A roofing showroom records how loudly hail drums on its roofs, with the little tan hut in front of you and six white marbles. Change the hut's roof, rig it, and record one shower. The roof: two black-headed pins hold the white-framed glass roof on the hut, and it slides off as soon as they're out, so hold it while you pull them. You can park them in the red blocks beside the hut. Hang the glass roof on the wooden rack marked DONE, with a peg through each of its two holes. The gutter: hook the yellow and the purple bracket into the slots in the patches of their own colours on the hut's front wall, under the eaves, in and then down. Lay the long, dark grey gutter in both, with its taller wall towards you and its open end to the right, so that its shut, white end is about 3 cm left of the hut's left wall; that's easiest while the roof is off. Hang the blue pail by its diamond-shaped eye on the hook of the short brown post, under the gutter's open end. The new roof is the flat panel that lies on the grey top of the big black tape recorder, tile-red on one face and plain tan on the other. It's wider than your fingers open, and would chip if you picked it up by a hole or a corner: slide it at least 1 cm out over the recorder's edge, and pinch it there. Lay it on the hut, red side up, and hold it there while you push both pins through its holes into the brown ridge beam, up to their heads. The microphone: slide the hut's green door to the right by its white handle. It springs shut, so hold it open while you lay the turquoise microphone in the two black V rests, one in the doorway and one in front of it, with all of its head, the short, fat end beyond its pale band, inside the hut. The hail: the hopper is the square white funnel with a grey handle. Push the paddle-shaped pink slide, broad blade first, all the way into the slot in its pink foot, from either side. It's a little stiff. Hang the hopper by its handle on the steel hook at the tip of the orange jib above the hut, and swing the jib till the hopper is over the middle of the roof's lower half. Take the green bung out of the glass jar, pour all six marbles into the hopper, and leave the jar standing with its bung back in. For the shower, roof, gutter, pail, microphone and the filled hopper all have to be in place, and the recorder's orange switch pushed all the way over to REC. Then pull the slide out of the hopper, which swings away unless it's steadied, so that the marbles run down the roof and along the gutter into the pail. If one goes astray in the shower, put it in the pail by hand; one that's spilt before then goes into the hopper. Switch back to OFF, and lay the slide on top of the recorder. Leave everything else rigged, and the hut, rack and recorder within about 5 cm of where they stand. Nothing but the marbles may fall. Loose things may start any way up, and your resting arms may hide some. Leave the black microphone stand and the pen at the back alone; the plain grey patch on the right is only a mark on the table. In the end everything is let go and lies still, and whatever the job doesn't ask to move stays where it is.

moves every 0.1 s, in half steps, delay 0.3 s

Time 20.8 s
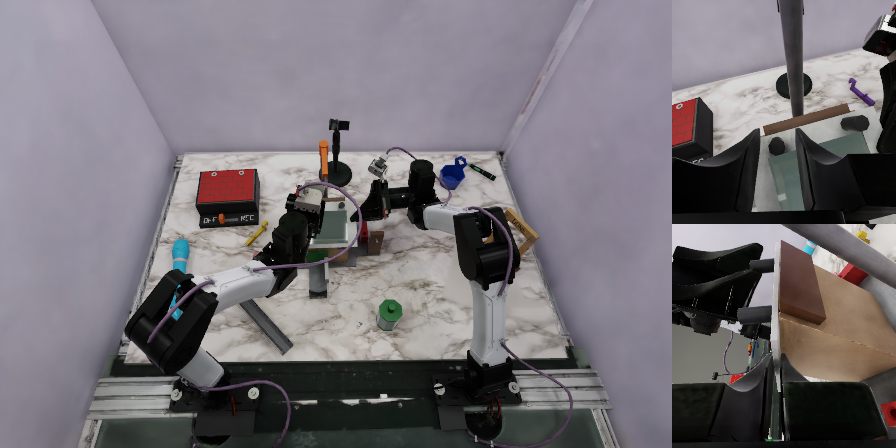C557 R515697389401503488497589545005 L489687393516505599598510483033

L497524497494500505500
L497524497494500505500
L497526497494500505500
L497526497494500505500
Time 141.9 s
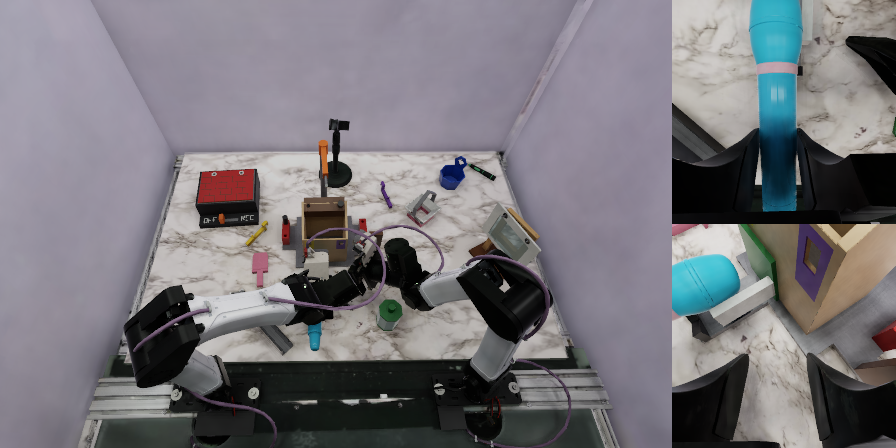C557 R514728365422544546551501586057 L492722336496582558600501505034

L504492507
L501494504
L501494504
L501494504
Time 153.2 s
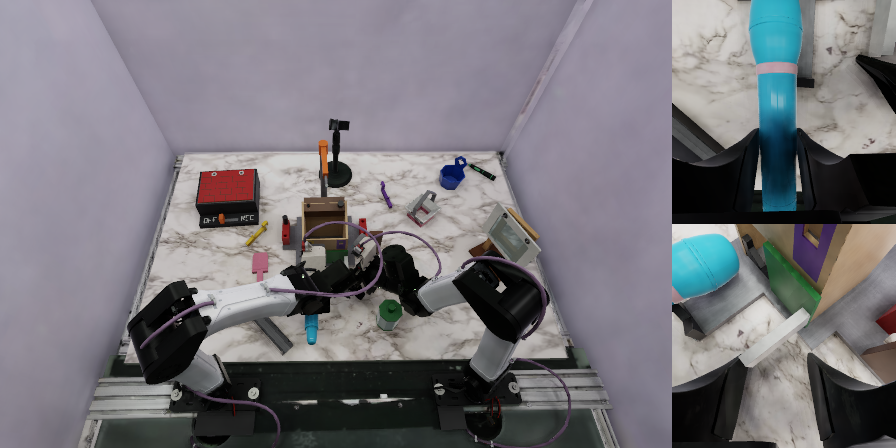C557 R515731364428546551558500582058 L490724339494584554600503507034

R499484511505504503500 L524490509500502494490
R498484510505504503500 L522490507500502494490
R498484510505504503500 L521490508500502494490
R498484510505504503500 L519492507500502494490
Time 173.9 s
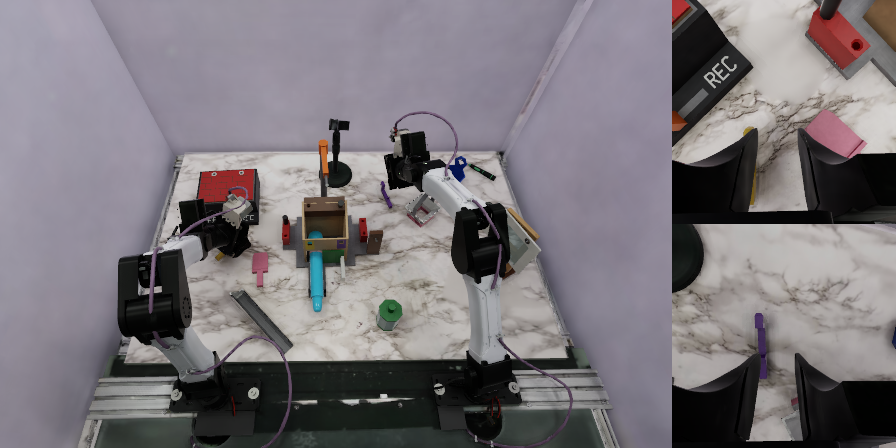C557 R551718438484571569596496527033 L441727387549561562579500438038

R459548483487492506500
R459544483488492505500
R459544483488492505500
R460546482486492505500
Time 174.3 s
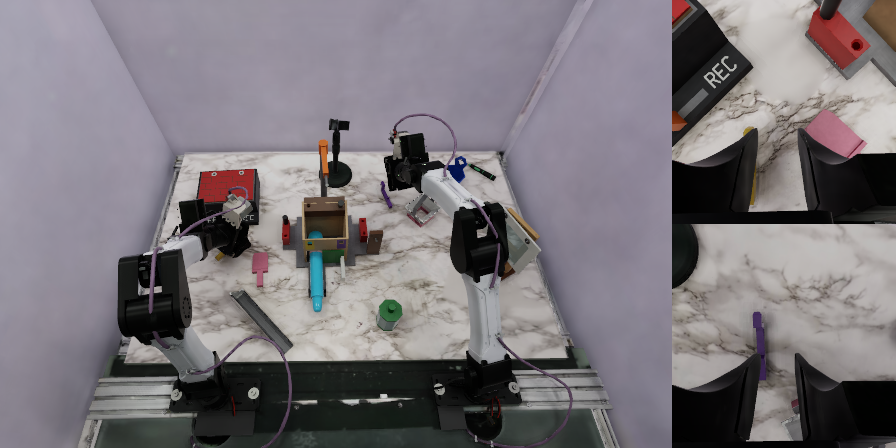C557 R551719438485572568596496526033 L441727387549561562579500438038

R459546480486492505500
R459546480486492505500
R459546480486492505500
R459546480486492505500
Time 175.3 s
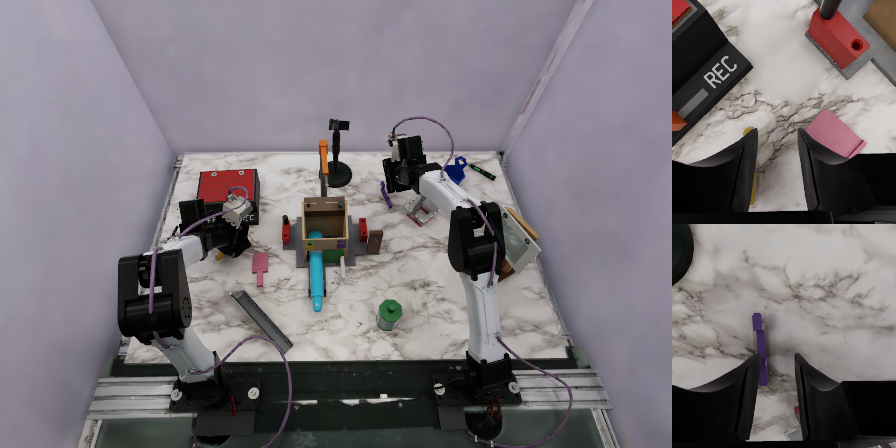C557 R550724438484573566596497526033 L441727387549561562579500438038

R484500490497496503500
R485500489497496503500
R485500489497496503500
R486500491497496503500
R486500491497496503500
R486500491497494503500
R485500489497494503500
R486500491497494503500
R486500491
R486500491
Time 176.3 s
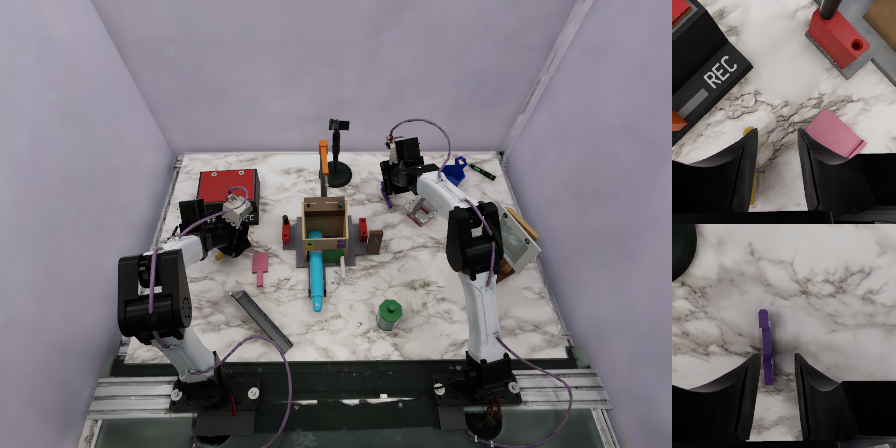C557 R549725437483574565596498527033 L441727387549561562579500438038

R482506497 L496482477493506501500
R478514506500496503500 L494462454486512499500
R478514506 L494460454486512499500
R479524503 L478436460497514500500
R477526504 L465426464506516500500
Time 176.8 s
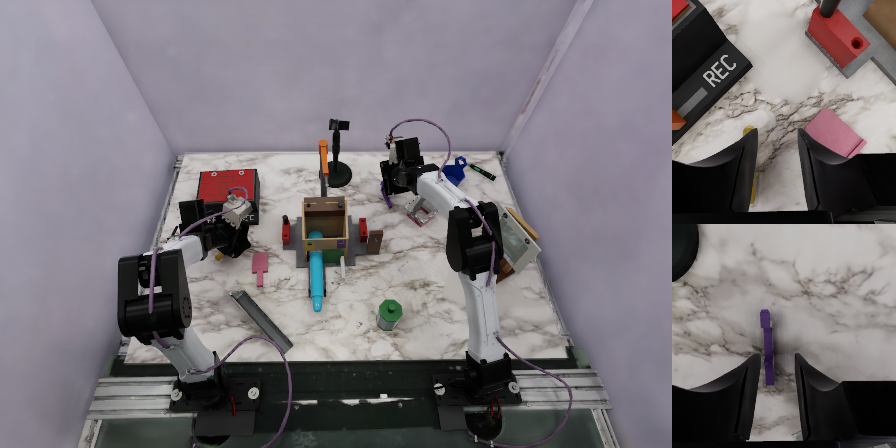C557 R548725437483574565596499527033 L440727386549562561578498438038

R478524509 L453428462508518501500
R480524510 L451460460507516499500
R483522507501496501500 L463490461504514496500
R484520506 L471514461502512496500
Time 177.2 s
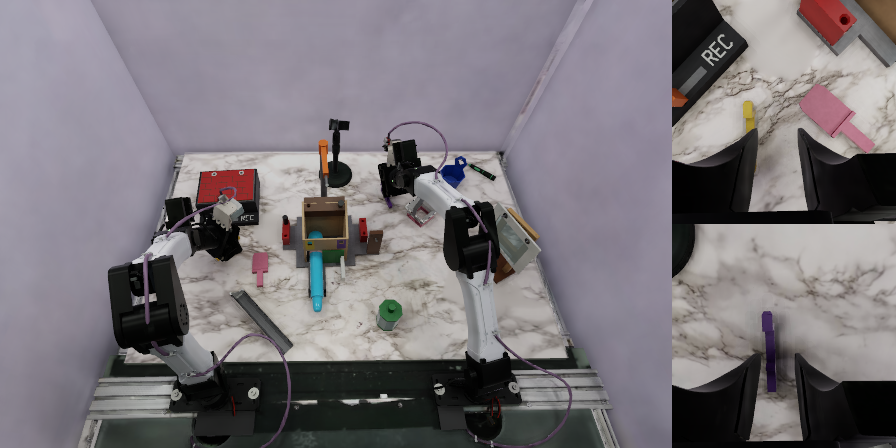C557 R547729438483575564596499528033 L435722380551564557576496435038

R484516506 L480524465500510494500
R484514506500496503500 L488530468496508493500
R484508506 L500528470495508491500
R484502503 L503520482496506493500
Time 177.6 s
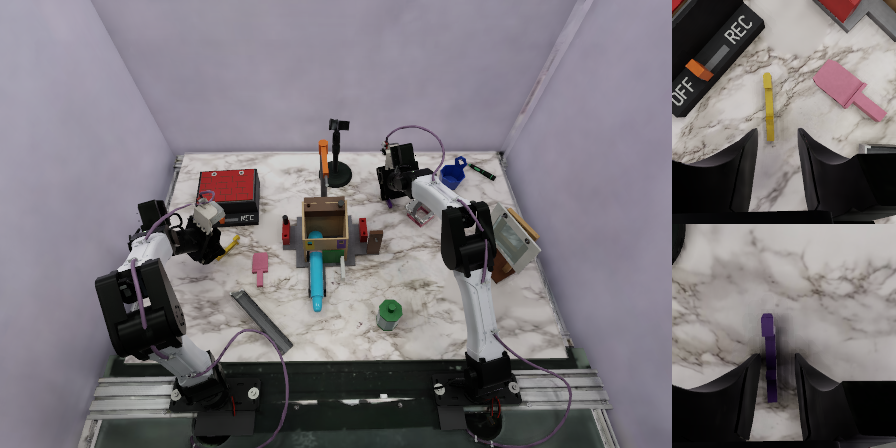C557 R547733438483576563596499528033 L425720377552562558575500434038

R487500501 L504516489499504496500
R487502498 L502514493
R487502498 L499516496500500494500
R487502498 L496514498502500496500
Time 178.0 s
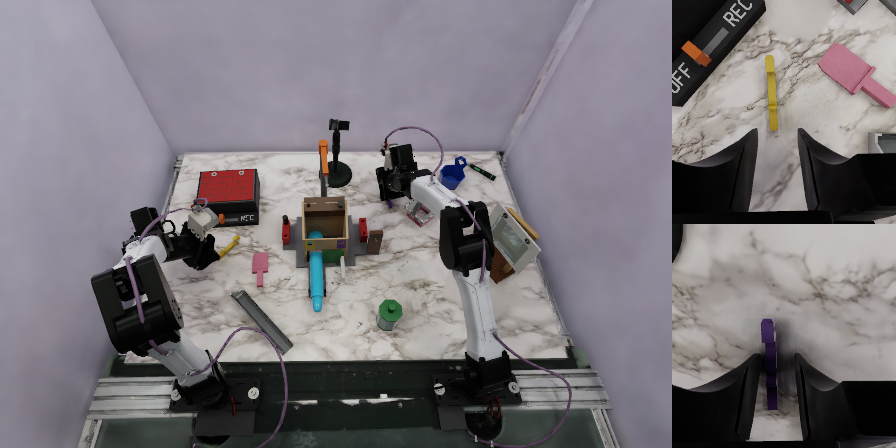C557 R547734439482576563596499528033 L422723375553562558574500433038

R487502498 L496512501503498497500
R487502498 L496510501
R489502499 L501506501
R492502499 L503506497
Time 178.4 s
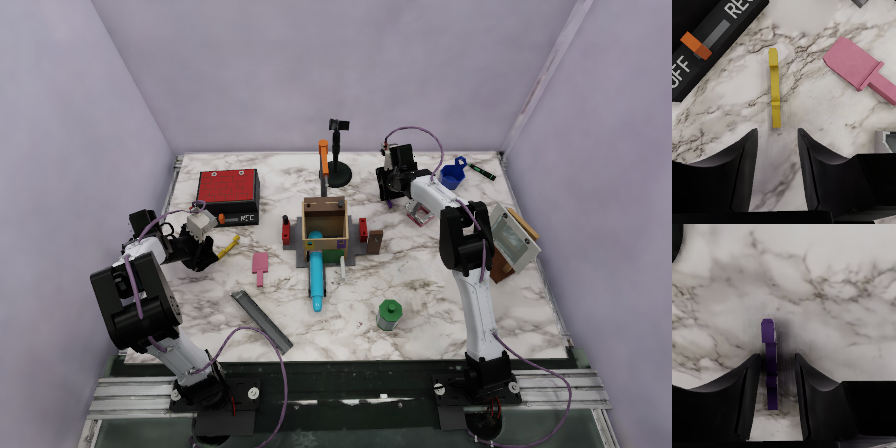C557 R547734439482576563596499528033 L420725375552562558574500433038

R494500500 L507502496
L507500496
L509500495
L509500495
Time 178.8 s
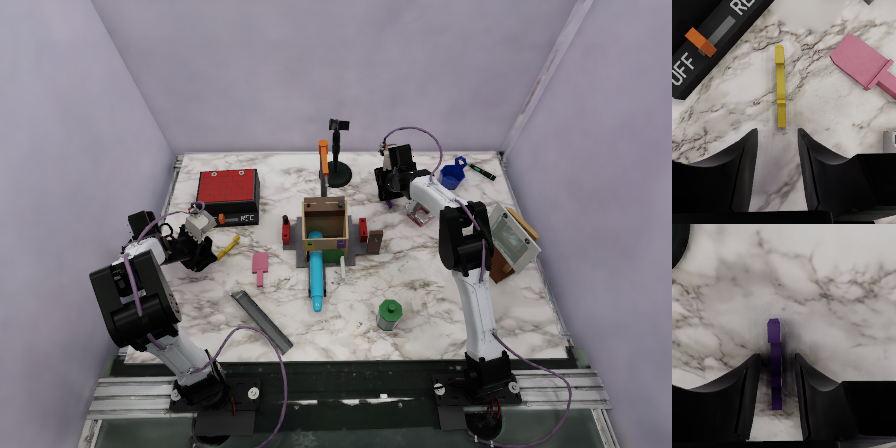C557 R545734439481576562596500529033 L419726376552562559575501434038

L509500495
L509500495
L509500495
L509502495
L507502493
L507502493
L506502495
L506502495
L506502495
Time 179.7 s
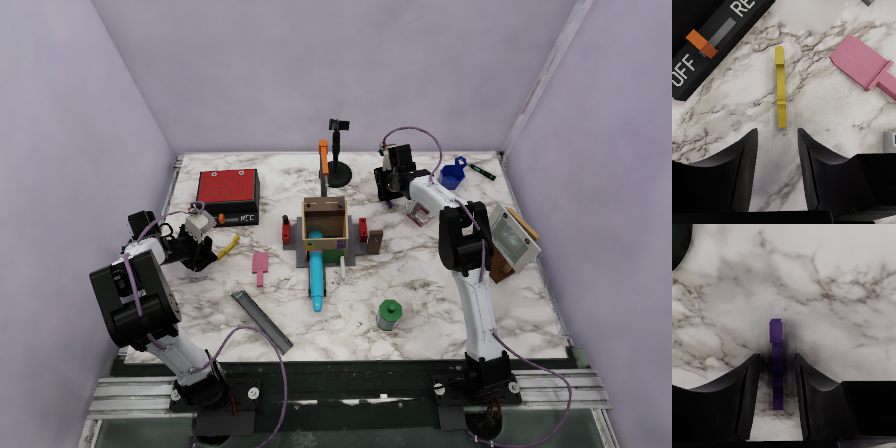C557 R545734438481576562596500530033 L419726376552561560575501434038

L506502495
L506502495
L506502495
L505502493
L505502493
L503504495
L503504495
L503502495
L503502495
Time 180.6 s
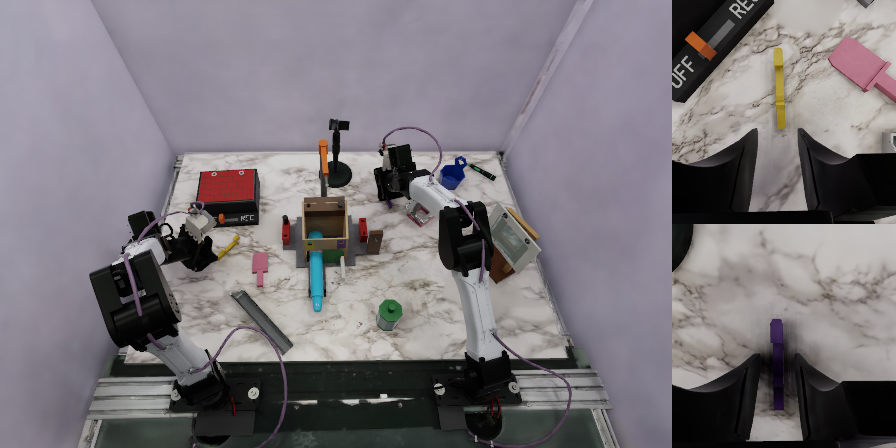C557 R545734438481576562596500530033 L420726376553561560575501433038

L503502495
R501500501501502499467 L507516505500498500500
R501500501501502499467 L509526513500496500500
R501500501501502499479 L509526513
R500502500500500500491 L507522520
R501502499500500500491 L507516520
R501502499500500500491 L507518520
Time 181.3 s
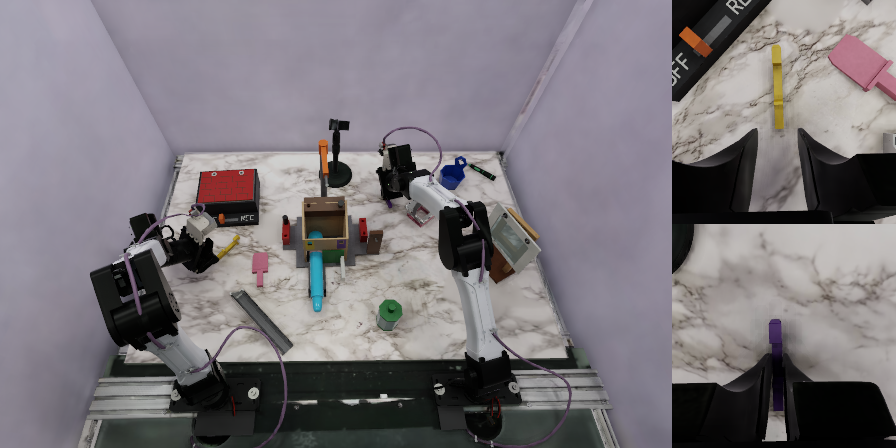C557 R545734439480575563596500530009 L420728376553560560575500434038

L505516514
L505516512
L501516510
L502520509
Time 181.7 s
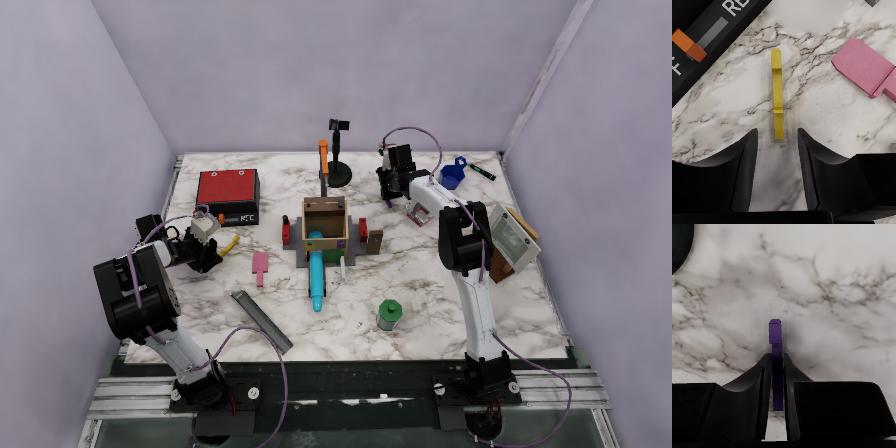C557 R545734439480575563596500530010 L422731378553560560575500434038

R502502496 L504522507497498503500
R502502496 L501518507
R502502496 L498510507
R502504496 L498504507
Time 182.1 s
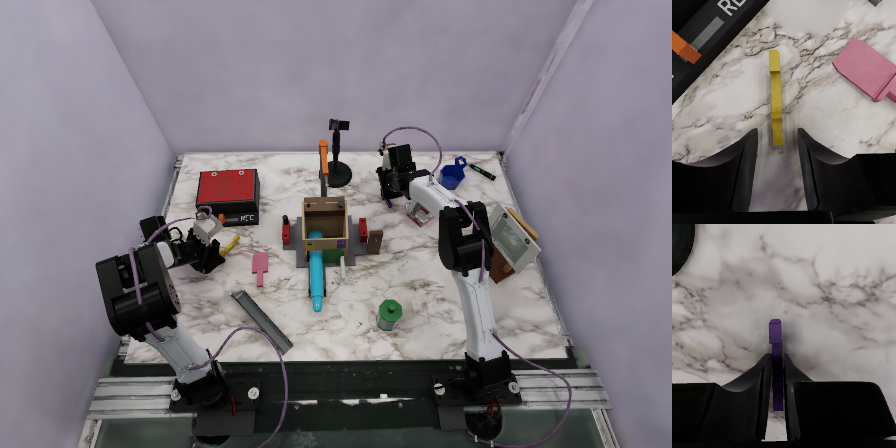C557 R545734439480575563596500530010 L423733378554559560575499434038

R502504496 L498502507
R502504496 L498502507
R502502496 L498502507
R502504496 L498502504
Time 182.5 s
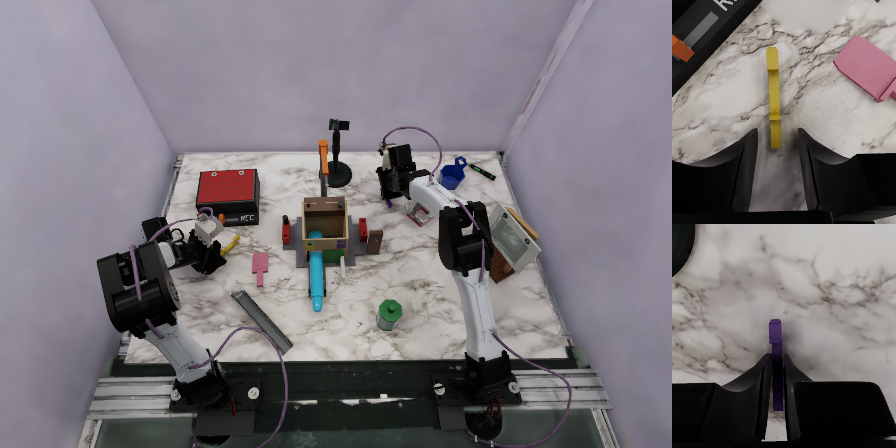C557 R545734439480575563596500530010 L423735378554559560575499433038

R502504496 L498502504
R502504496 L498502504
R502504496 L498502504
R502504496 L498502504
R502504496 L497502505
R502504496 L496502504
R502504496 L496500504
R502502496 L497500503
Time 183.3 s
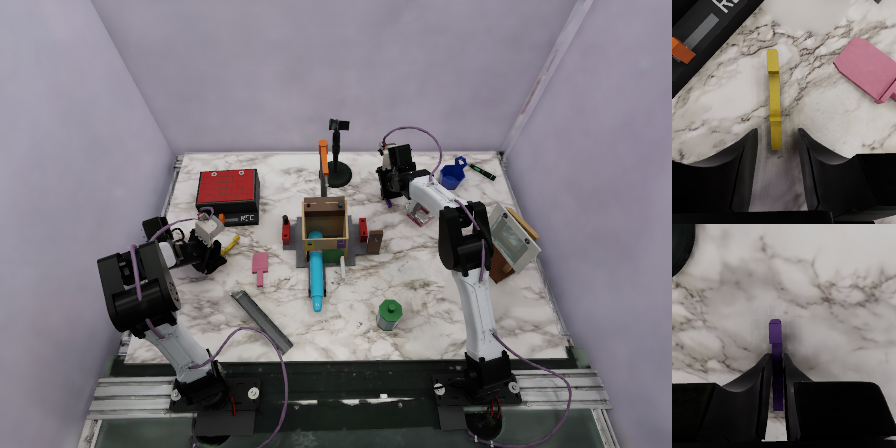C557 R545734439480575563596500530010 L424735379554559560575499434038

L496500501
L496500501
L496500501
R502502496 L496500501
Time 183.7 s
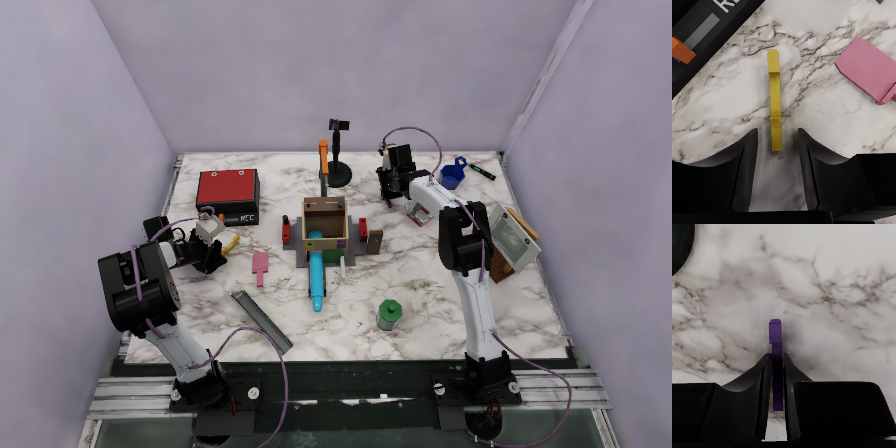C557 R545734439480575563596500530010 L424735379553560560575499434038

R502502496 L496500501
R502502496 L496500501
R502502496 L496500501
R502502496 L496500501
R502502496
R502502496
R502502496
R502502496 L496500501500498503462
R502502496 L496500501500498503462
R502502496 L501500499499500501476
R502502496 L501500499500500500491
R502502496 L501500499500500500491
R502502496 L501500499500500500491
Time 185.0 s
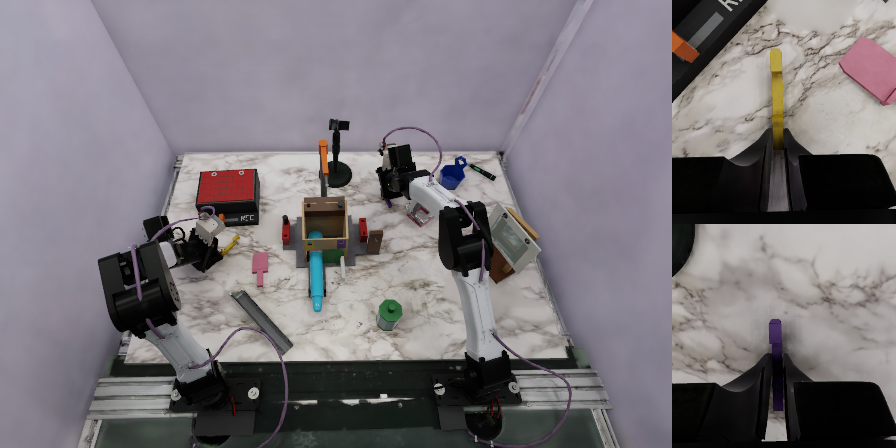C557 R545734439480575563596500530010 L423735379552560560576500435009

R502502496
R502502496
R502502496
R502502496
R502502496
R502502496
R502502496
R502502496
R502460490 L503464495497502500491
R504416486496500498491 L505426493496502498491
R505390485 L519398488500508494491
R505364488497502500491 L534376494509516492491
R499350490506506500491 L558398478511524488491
R497350484510508502491 L580426461507530481491
